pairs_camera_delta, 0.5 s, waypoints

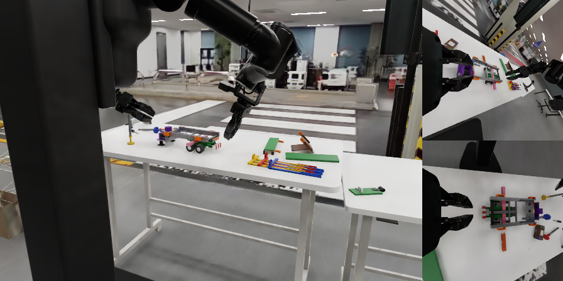R 76 -21 1284, -36 82 45, 50 -23 83, 19. L -275 -110 1373, 87 46 18, -21 68 -71, 31. Camera 412, 0 -96 -27

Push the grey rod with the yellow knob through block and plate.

R: position x=+0 y=+0 z=+0 rotation rx=-0.1 ry=+0.1 rz=+0.0 grip=+1 | L: position x=-53 y=+26 z=-6 rotation rx=-8.3 ry=-19.1 rz=-30.6 grip=+1
